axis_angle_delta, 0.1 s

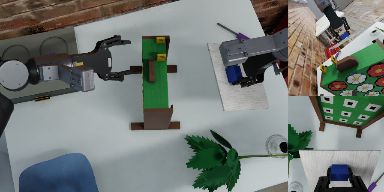R 385 -280 182, 8 39 -92, 99 -10 4, 36. L 493 -37 192, 5 -92 -39, -80 20 -57, 64. Camera 157 14 980, 28 -8 -96, -28 -96 0

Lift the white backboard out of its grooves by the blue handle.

right position: -0.6 -1.2 -2.7; rotation: -0.97 0.15 0.17 9.1; gripper: 1.5
left position: 0.6 -0.5 -1.2; rotation: -0.18 -0.98 0.08 7.0; gripper: 6.3
